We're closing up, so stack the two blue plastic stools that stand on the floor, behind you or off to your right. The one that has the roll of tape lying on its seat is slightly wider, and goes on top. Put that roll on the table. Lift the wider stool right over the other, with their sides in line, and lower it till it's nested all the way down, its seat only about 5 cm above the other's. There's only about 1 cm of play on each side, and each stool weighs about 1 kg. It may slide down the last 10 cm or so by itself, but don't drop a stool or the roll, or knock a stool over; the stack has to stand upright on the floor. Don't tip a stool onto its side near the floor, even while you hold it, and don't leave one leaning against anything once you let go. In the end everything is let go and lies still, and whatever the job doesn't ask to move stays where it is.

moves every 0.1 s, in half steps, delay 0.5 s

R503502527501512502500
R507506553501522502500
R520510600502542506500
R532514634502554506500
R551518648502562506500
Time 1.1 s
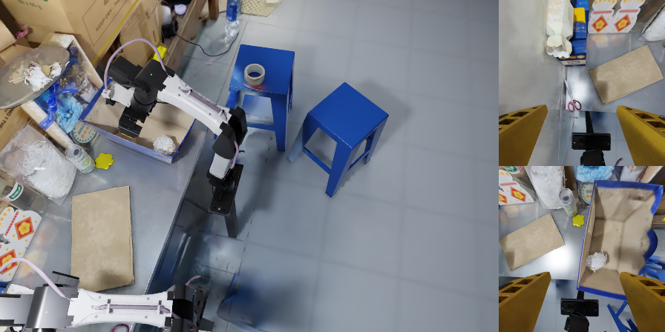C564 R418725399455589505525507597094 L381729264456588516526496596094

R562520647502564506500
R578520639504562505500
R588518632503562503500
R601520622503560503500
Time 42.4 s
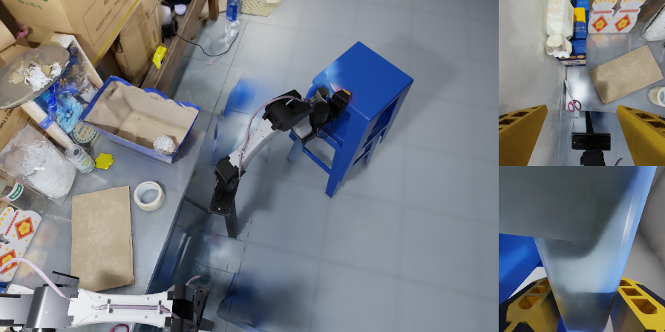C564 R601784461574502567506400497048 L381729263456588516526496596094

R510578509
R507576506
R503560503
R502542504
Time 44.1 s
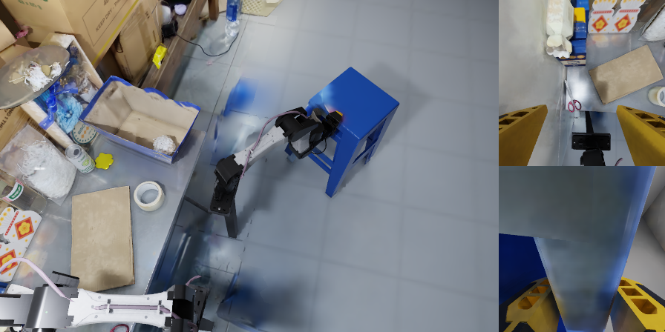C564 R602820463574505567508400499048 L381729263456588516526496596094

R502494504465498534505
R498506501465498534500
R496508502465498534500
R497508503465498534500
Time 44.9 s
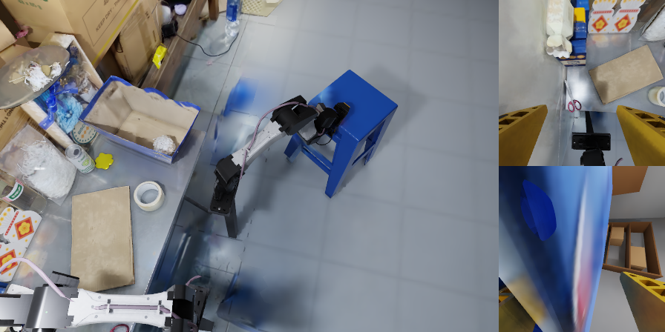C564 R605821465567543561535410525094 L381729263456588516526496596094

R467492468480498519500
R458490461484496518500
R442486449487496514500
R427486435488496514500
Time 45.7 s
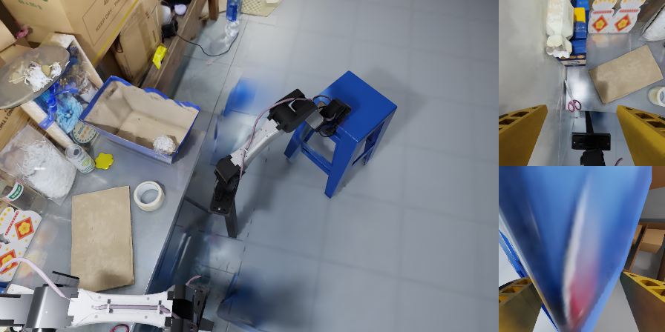C564 R602822463554569548554428543094 L381729263456588516526496596094

R408598415481498532500
R421628427475498539500
R434628441474498537500
R437622444476498536500
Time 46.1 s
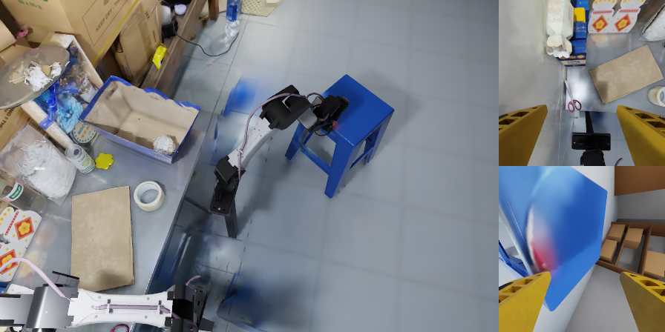C564 R598804461563555555542416535094 L381729263456588516526496596094

R439622443474498537500
R437624444474498537500
R445608452477498533500
R457584466482498525500
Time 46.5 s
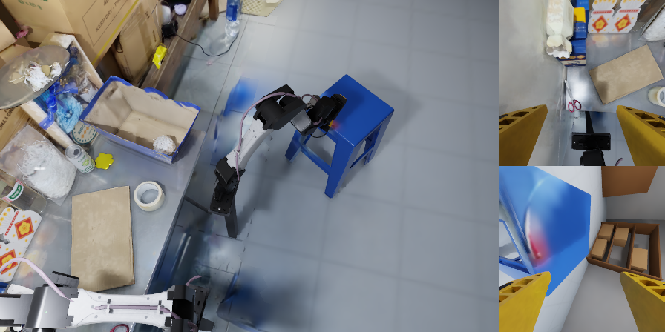C564 R594797457566549558537413531094 L381729263456588516526496596094

R470560480488498518500
R481544486492498512500
R487534490493498509500
R491524493496500506500
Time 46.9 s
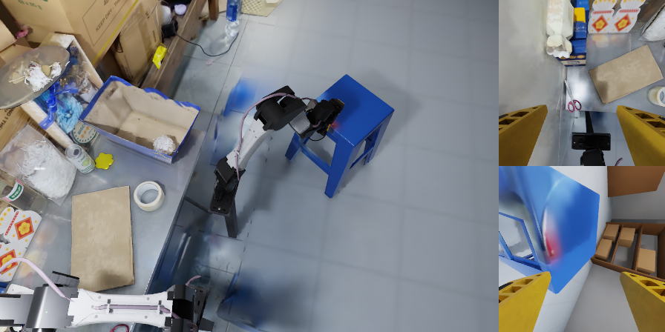C564 R591803453562555556543417535094 L381729263456588516526496596094

R497510497
hold
hold
hold
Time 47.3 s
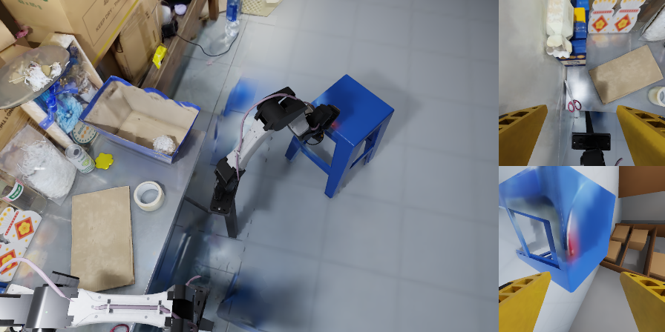C564 R587810450557563553549423540094 L381729263456588516526496596094

hold
hold
hold
hold
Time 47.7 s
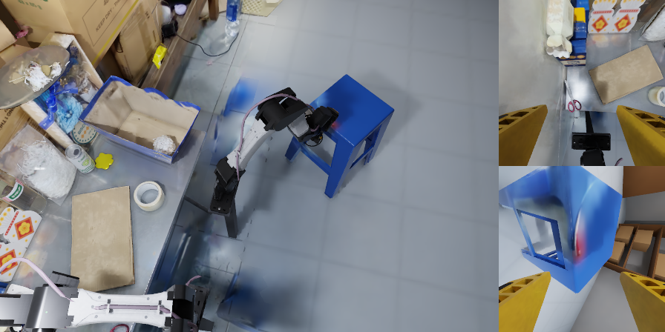C564 R586812449556564552550423541094 L381729263456588516526496596094

hold
hold
hold
hold
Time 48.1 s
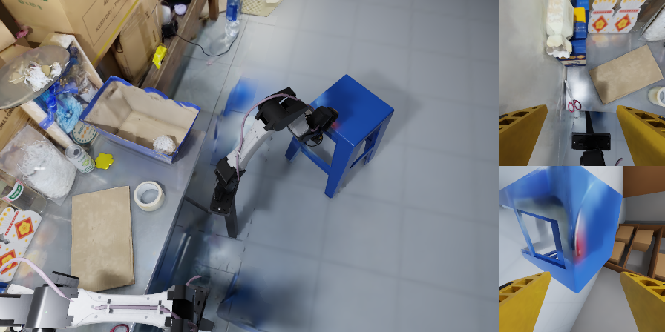C564 R586812449556564552550424541094 L381729263456588516526496596094

hold
hold
hold
hold
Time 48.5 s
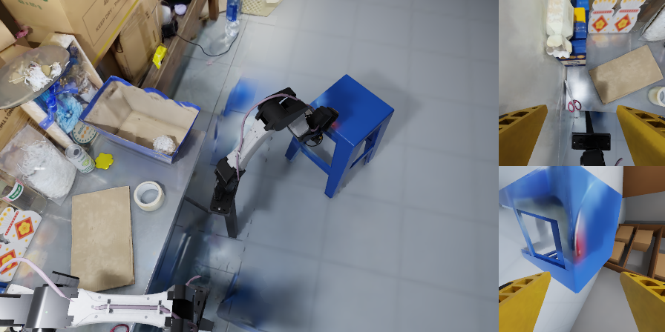C564 R586812449556564552550423540094 L381729263456588516526496596094

done
